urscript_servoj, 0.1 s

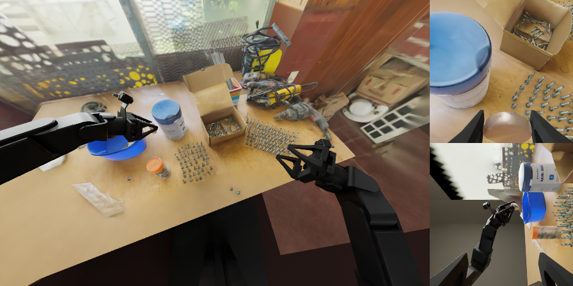R joints 26 21 -16 -127 -117 -13 58, 364 -182 253, 53 85 1, 1 1 -100, 64. L joints 29 -71 -52 109 73 -9 -26, 502 260 208, 52 -59 -62, -66 -74 15, 40. Torso joints 60. Base. Camera 217 26 568, 50 -1 -87, -1 -100 1
servoj([0.4483, 0.3627, -0.2804, -2.2118, -2.0336, -0.2354, 1.0071]) # right
rq_move(91) # right
servoj([0.4994, -1.2432, -0.9118, 1.9103, 1.2730, -0.1540, -0.4467]) # left
rq_move(152) # left
set_torso([0.060])
set_base([0.000, 0.000, 0.0000])

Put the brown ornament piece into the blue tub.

servoj([0.4497, 0.3346, -0.2958, -2.2132, -2.0248, -0.2418, 1.0291]) # right
rq_move(88) # right
servoj([0.5005, -1.2483, -0.9085, 1.8769, 1.3037, -0.1511, -0.4892]) # left
rq_move(255) # left
set_base([0.000, 0.000, -0.0003])
